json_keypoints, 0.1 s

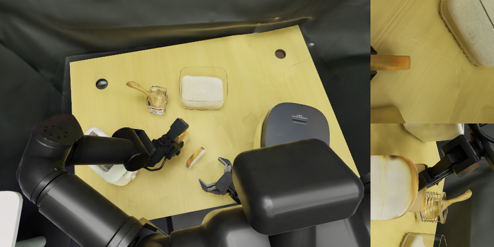R 209 45 86, 79 57 -22, 59 -81 1, 106. L 324 139 96, 30 -41 -86, -81 -59 0, 13. Camera 97 151 1060, 30 -5 -95, -18 -98 0
{"right": {"points": [114.3, -23.6, 111.7, 172.2, 96.0, 85.0, 246.4, -6.1, 86.8]}, "left": {"points": [289.0, 188.5, 199.5, 311.0, 129.7, 95.9, 338.0, 149.2, 95.9]}}

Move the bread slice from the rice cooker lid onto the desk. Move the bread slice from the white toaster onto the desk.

{"right": {"points": [114.6, -23.6, 111.9, 172.4, 96.1, 85.1, 246.7, -6.1, 86.8]}, "left": {"points": [289.0, 188.5, 199.5, 306.4, 126.3, 95.9, 342.6, 152.6, 95.8]}}
